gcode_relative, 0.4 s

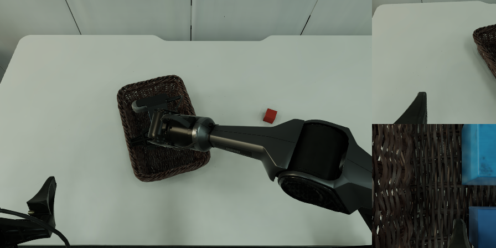R 323 115 44, 39 9 -91, 27 -96 2, 46. L 118 313 295, 86 3 -50, 1 -100 -4, 100. Camera 5 62 672, 49 -1 -87, -3 -100 0

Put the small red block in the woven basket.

T1 G91 G1 X0.9 Y-2.5 Z42.4 A0.0 B0.4 C-1.3 S47.0
